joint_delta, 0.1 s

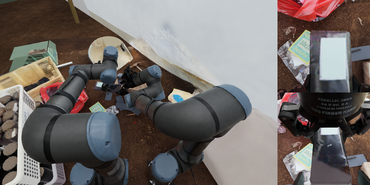R joints -69 -95 -126 -14 128 -41, 490 37 218, 20 74 -64, 96 -27 0, 88. L joints -91 -93 -106 -67 105 -75, 513 123 209, 7 27 -96, 96 -27 0, 66. Camera -106 -62 919, 62 -4 -79, -7 -100 0

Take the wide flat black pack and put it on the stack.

R509486500520495509500 L500500500500500500460
